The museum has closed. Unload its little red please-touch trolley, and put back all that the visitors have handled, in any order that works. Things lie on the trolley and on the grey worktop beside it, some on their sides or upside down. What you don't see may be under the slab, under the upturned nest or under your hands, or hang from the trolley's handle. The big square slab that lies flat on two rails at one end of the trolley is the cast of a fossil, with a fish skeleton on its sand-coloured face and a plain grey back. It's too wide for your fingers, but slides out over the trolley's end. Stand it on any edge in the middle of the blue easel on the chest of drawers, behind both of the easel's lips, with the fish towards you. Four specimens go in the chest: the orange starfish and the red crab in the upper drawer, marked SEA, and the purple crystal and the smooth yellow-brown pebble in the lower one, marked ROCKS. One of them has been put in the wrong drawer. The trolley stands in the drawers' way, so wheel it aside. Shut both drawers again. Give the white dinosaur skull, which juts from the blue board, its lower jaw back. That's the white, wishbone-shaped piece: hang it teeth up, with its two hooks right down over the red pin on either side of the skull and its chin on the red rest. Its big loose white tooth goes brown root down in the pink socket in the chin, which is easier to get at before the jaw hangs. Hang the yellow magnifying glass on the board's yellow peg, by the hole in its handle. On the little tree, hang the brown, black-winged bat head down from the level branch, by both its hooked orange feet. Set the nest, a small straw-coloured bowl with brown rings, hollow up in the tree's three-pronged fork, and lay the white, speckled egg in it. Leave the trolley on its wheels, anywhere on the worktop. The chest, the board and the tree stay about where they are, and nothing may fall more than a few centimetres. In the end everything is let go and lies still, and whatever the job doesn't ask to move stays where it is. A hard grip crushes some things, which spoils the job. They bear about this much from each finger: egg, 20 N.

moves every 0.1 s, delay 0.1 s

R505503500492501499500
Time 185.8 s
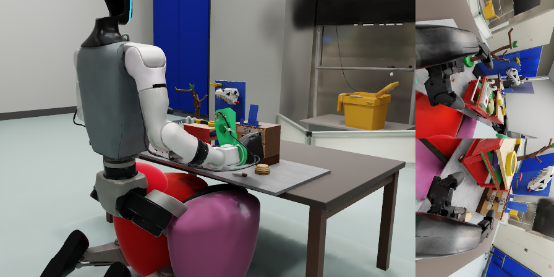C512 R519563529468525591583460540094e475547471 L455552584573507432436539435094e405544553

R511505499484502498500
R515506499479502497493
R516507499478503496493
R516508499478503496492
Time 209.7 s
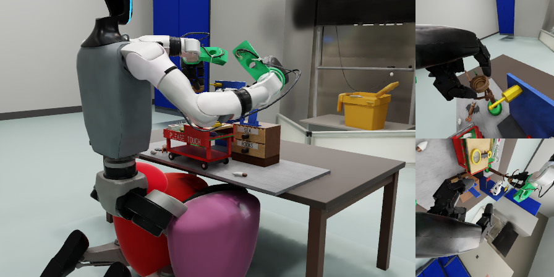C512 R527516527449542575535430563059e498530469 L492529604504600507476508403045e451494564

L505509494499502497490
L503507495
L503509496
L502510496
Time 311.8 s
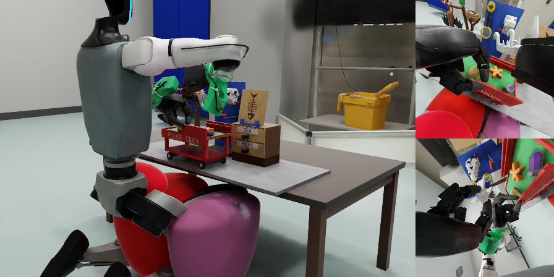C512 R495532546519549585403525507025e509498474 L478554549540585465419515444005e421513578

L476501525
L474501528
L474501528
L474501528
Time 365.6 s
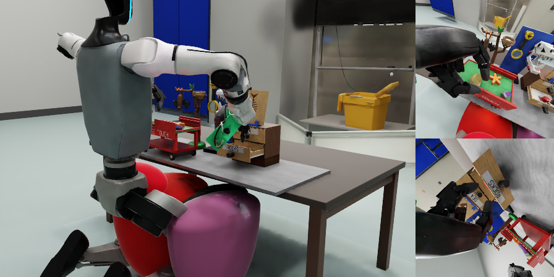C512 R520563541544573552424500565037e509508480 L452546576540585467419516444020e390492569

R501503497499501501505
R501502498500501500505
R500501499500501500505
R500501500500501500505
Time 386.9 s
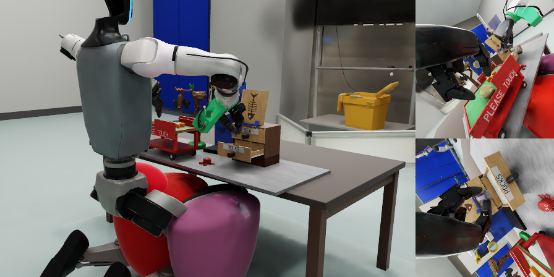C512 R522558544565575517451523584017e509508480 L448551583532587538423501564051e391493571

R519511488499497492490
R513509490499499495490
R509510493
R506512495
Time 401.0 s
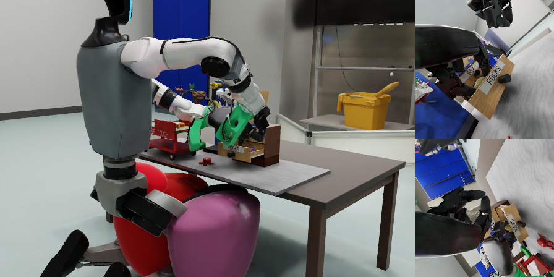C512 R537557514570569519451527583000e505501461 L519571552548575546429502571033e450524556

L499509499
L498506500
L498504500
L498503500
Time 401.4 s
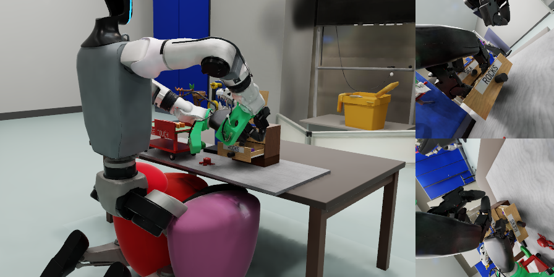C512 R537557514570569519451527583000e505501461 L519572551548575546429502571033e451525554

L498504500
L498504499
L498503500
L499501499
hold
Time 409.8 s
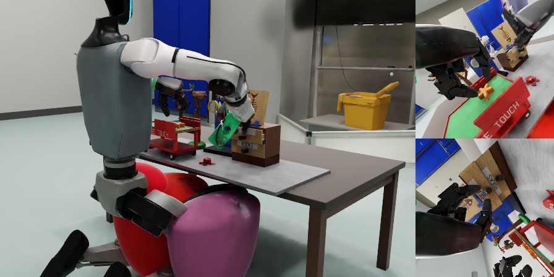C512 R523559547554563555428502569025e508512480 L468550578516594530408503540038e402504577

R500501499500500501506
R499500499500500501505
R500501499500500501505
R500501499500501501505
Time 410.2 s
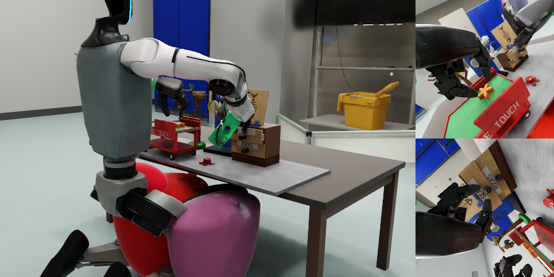C512 R523558547554564556427501569027e508512480 L468550578516594530408503540038e402504577

R501501499500501500505
R500500499500500500505
R500500499500500500505
R500500499500500500505
R500500500500500500505
R500500500500500500505
R499500500500500500505
R502504504500500500505
R505507506500500500505
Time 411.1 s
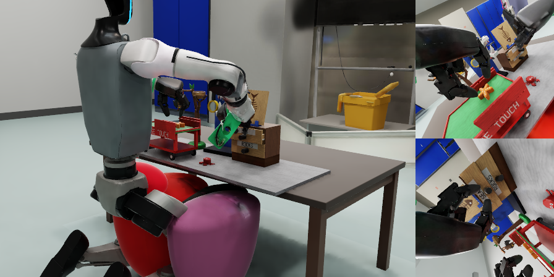C512 R523559547554564555428501569027e508513480 L468550578516594530408503540038e402504577

R507509507499500500505
R507508504499500500505
R505508503
R505507504
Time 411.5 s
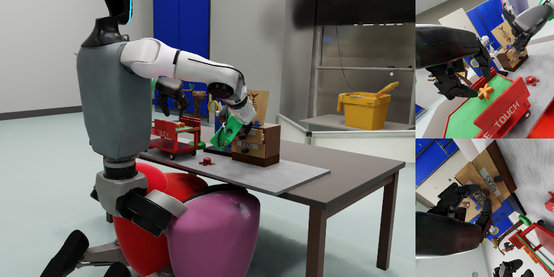C512 R525561549553564556428500569027e508515483 L468550578516594530408503540038e402504577

R505507504
R504507503
R502505501
R502503499
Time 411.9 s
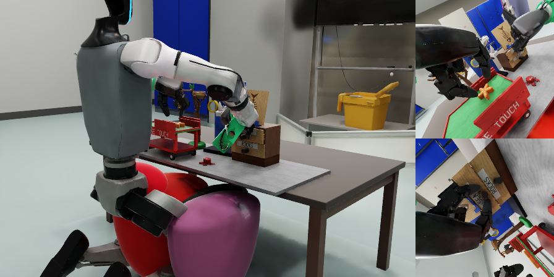C512 R527562551553564556428500569027e507516486 L468550578516594530408503540038e402504577

R501503500499500500482
R501503500499500500482
R500503501499500500477
R500503500499500500483
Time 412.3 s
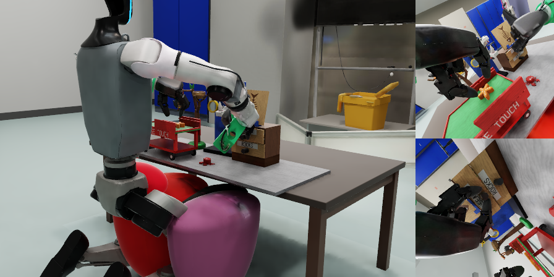C512 R527563551554564555428500569017e507516486 L468550578516594530408503540038e402504577

R499503500499500500491
R499503500499500500491
R499503500499500500491
R499503500
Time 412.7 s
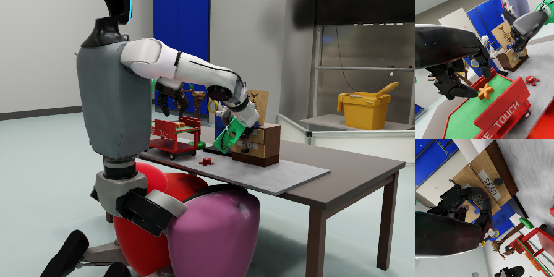C512 R527563551554563556428500569014e507516486 L468550578516594530408503540038e402504577

R499503500
R499502499
R498502499
R498502499
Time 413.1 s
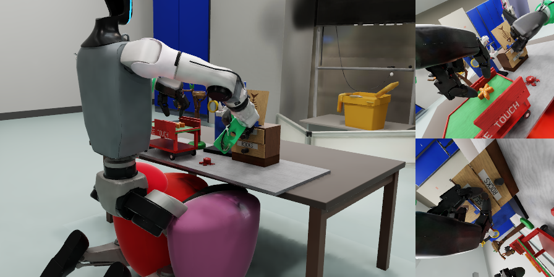C512 R528563551554563555428501570014e507516486 L468550578516594530408503540038e402504577

R499502499
R499502499
R500502499
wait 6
R494501495
R490501490
R485500485
R483500483
R482500482
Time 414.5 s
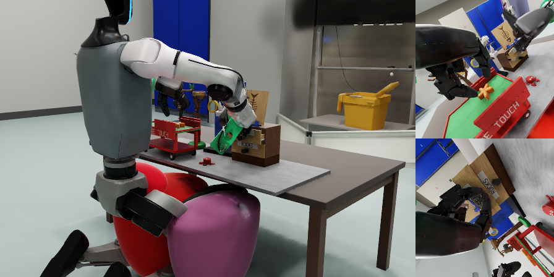C512 R524563548554563555428500570014e508516482 L468550578516594530408503540038e402504577

R484501483
R486501488
R490501489
R491501491
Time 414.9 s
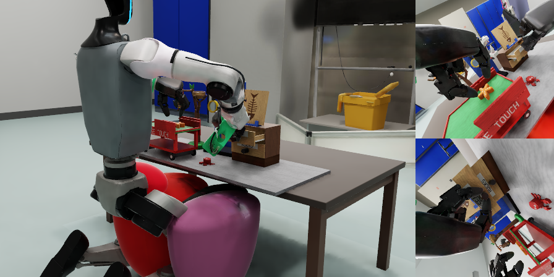C512 R519563543554563555428500570014e508514476 L468550578516594530408503540039e402504577

R491501492
R493501493
R493501493
R493501492
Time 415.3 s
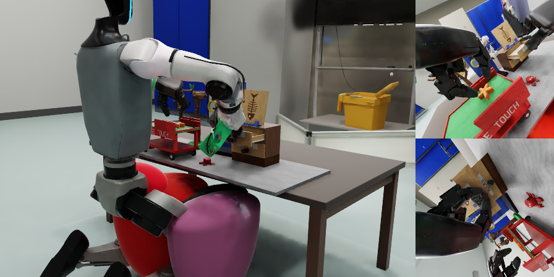C512 R517563541555563555429500570014e507514474 L468550578516594530408503540039e402504577

R492501492
R494501494
R496501496
R497501496
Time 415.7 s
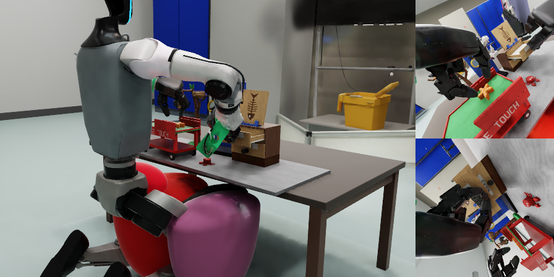C512 R516563539556563554430501571014e507514472 L468550578516594530408503540039e402504577

R497501496
R497501496
R497501496
R497501496
R497501496
R497501496
R497501496
R497501496
R497501496
R497502496
R496501496500498501514
R496501496500498501509
R496501496500498501523
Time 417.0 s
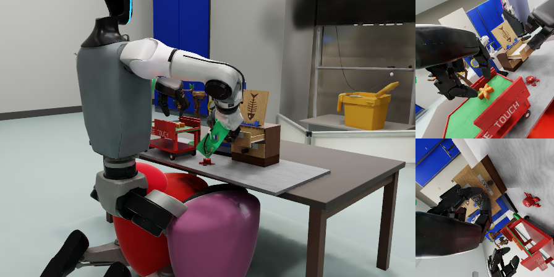C512 R516563539555564554429501570014e507514472 L468550578516594530408503540039e402504577

R499497499501500500521
R503492503503500499517
R503493503503500498512
R499489499502500499509
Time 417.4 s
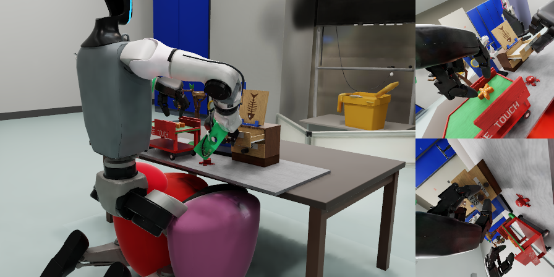C512 R514565537553566554428501569026e507514471 L468550578516594530408503540039e402504577

R494485493502501499507
R488483489501500500506
R485483489501500500505
R489490493500499500505
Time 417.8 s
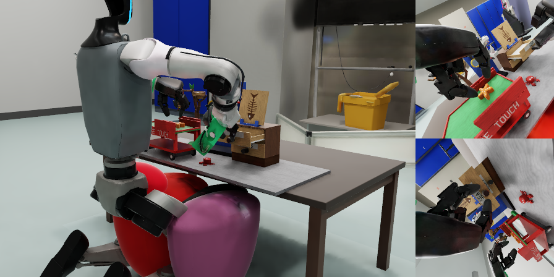C512 R512560534554564554429501570029e506511468 L468550578516594530408503540039e402504577

R493495498500499500505
R497500500499500501505
R498501500499500501505
R499501500500500500505
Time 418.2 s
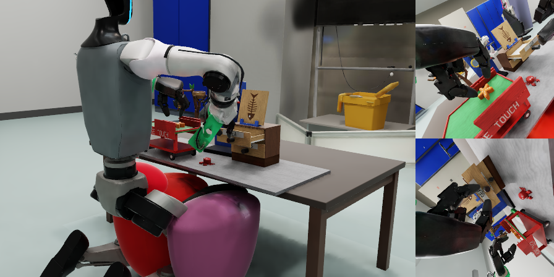C512 R510558533554564555428501570029e506509466 L468550578516594530408503540039e402504577

R499500500500500500505
R500500500500500500505
R499501499500500500505
R499501499500500500505
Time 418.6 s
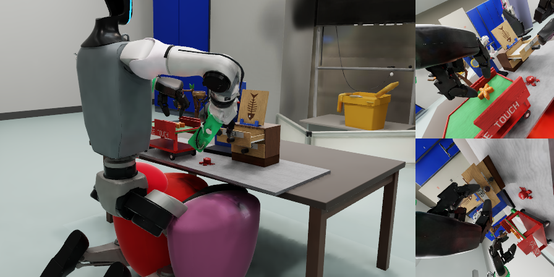C512 R510558533554564555428501570029e506509466 L468550578516594530408503540039e402504577

R500500500500500500505
R489508506498505500505
R478516513497510500505
R475517515498511500505
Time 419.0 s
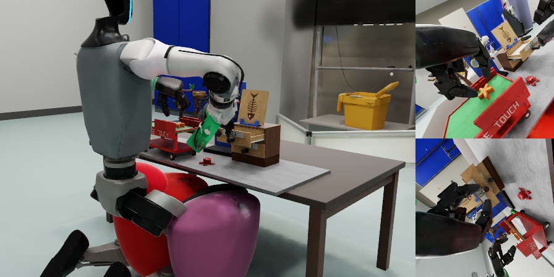C512 R508559535556565552431502572029e506511467 L468550578516594530408503540039e402504577

R477518517498512500505
R479521518496515501505
R484518515497513501505
R487518514497512501505
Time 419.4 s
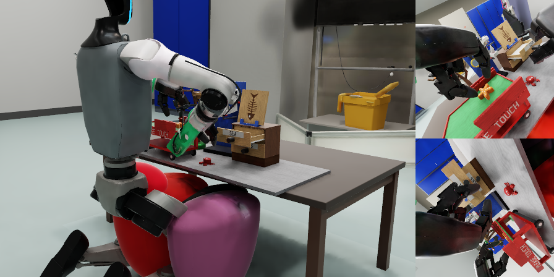C512 R500566541561567542440503580030e505520474 L468550578516594530408503540039e402504577

R490518513497512501505
R487518514497511502505
R493512509498508501505
R495510508498506501505
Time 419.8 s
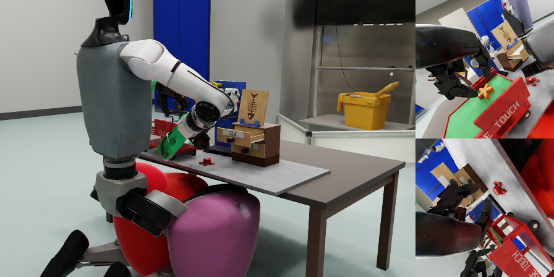C512 R495572546564571529453506588030e501529482 L468550578516594530408503540039e402504577

R496509508498505501505
R495508509499505502505
R496507508499504502505
R497506506499504502505
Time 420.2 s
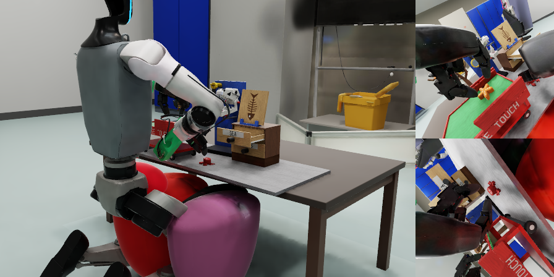C512 R493575549565572524459507591030e499532486 L468550578516594530408503540039e402504577

R496506506499503502505
R496505506499504502505
R496506506499504502505
R497503505500503501505
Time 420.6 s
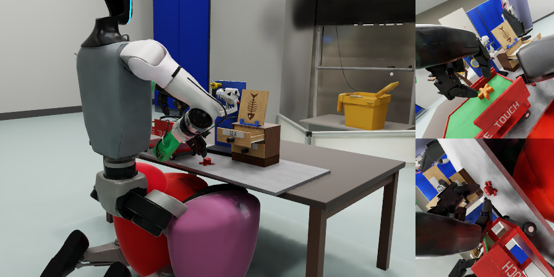C512 R493577551565573520463508592030e497534488 L468550578516594530408503540039e402504577

R498502503500501501505
R498500502
R498500501
R497499501
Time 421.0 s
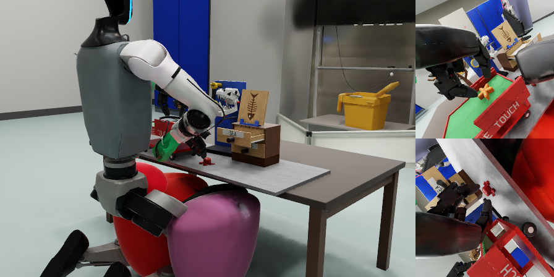C512 R493578552565574518465509593030e496535490 L468550578516594530408503540039e402504577

R496499502
R497499501
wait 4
R504504502500500500506
R507507503500500500506
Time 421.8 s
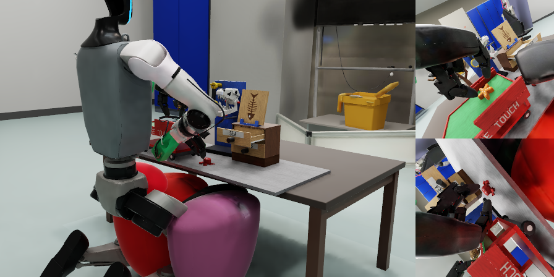C512 R492578552565574519464508593031e496535490 L468550578516594530408503540039e402504577

R509510503500500500506
R508509502500501500506
R506508502500501500505
R506507501500501500491
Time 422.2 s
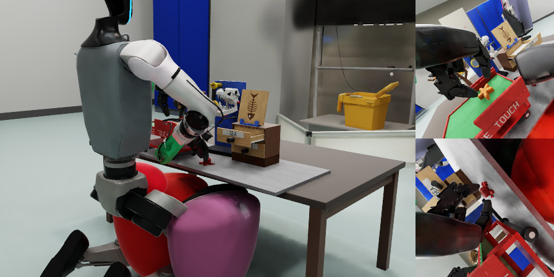C512 R495581553565574519464508593032e495535490 L468550578516594530408503540039e402504577

R507507501499500500491
R506507501499500500495
R504506501499500500472
R503503501500500500473
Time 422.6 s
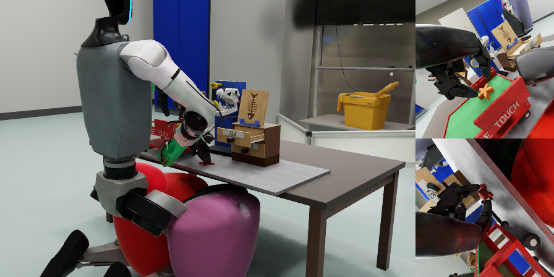C512 R496583553565574519464508593028e494536491 L468550578516594530408503540039e402504577

R502502499500500500478
R501502499499500500478
R501502499499500501478
R501502499
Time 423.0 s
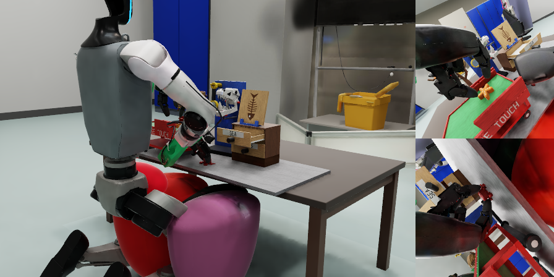C512 R497583554565573520464507593027e494536491 L468550578516594530408503540039e402504577

R500502499
hold
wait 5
R500501499500500500504
hold
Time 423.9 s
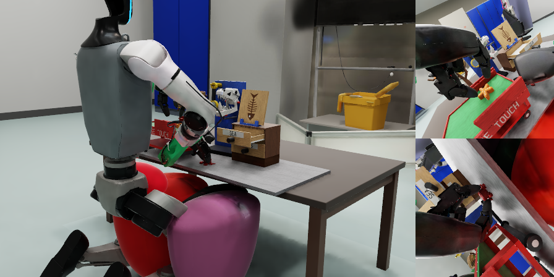C512 R497583554565574520464507593027e494536491 L468550578516594530408503540039e402504577

hold
hold
hold
R500501499500500500514
R500501499500500500509
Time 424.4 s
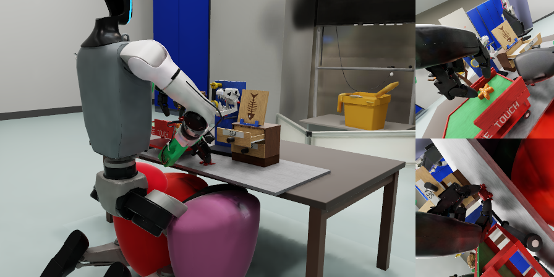C512 R497583554565574520464507593027e494536491 L468550578516594530408503540039e402504577

R500501499499501500505
hold
hold
hold
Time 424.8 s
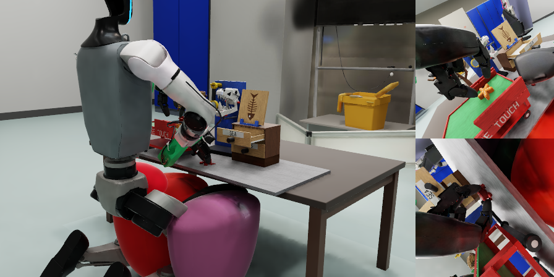C512 R497583554565574519464507593027e494536491 L468550578516594530408503540039e402504577

hold
hold
hold
R500501501
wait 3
R500502500
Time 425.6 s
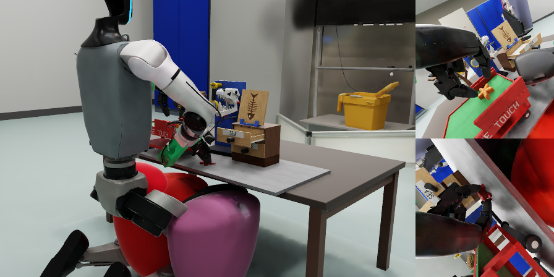C512 R497583554565574519465507593027e494536491 L468550578516594530408503540039e402504577

hold
R501502499
R500502499500499500495
R500501499500499500495
hold
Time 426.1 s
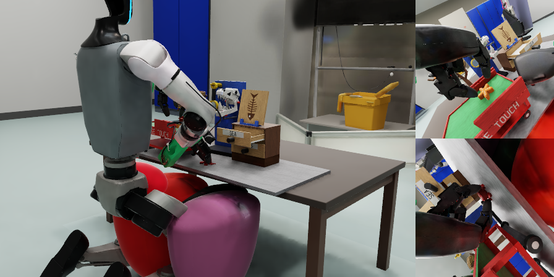C512 R497583554565573519465507593027e494536491 L468550578516594530408503540039e402504577

hold
R499502499
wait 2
R499501499
R499501499500500500475
R499501499500500500475
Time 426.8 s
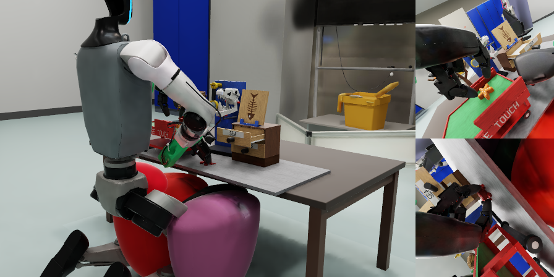C512 R497583554565573519464507593027e494536491 L468550578516594530408503540039e402504577

R499502499500500500478
R499502499499500501478
R499502499499500500478
hold
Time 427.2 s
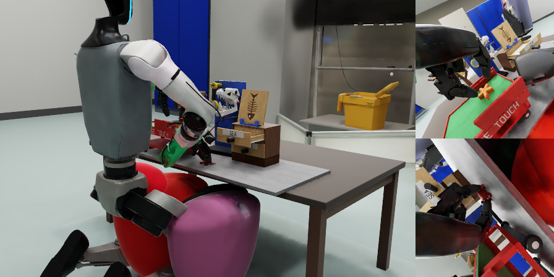C512 R497583554565573520464506593027e494536491 L468550578516594530408503540039e402504577

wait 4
R500496499
R500491498
R496482497
R495474497
R496476502504499499490
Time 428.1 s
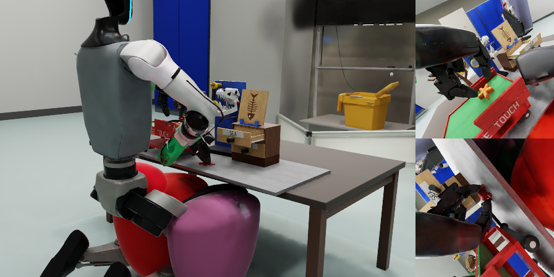C512 R496582551564575515465511593027e495535490 L468550578516594530408503540039e402504577

R499482506505499499490
R501489507505500499490
R502490507505500498490
R503490507505500498490
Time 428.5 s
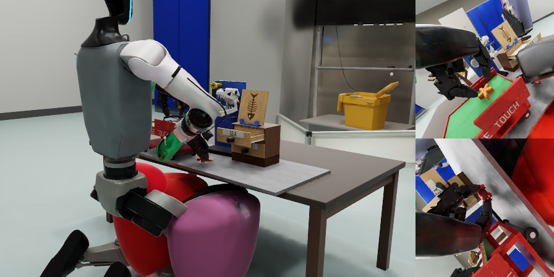C512 R495579550564575516464511593027e497534489 L468550578516594530408503540039e402504577

R502490507504500499490
R501492506503500499490
R501494505
R502496503
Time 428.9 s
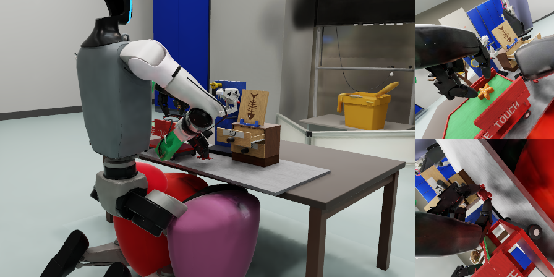C512 R495578552565574518464509593027e497533489 L468550578516594530408503540039e402504577

R502498502
hold
hold
hold
